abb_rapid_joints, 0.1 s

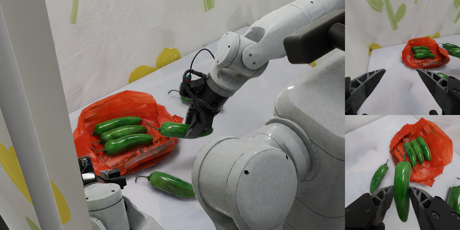R joints -1 -48 -18 -121 111 39 -34, 356 0 107, 25 37 -90, 79 -61 -2, 34. L joints 119 -77 -122 -134 0 48 -46, 358 296 141, 78 -23 -58, -29 -96 -2, 79. Camera -296 558 1035, 55 -43 -71, -61 -79 0
T_ROB_R: MoveAbsJ [-1.2,-47.7,-18.5,-120.8,111.1,39.0,-33.6], vmax, fine, tool0;
T_ROB_R: g_MoveTo 33.5;
T_ROB_L: MoveAbsJ [119.2,-76.6,-122.0,-134.2,-0.3,48.0,-45.9], vmax, fine, tool0;
T_ROB_L: g_MoveTo 78.8;

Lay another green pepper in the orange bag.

T_ROB_R: MoveAbsJ [0.8,-61.2,-15.6,-105.0,100.2,47.8,-16.1], vmax, fine, tool0;
T_ROB_R: g_MoveTo 19.6;
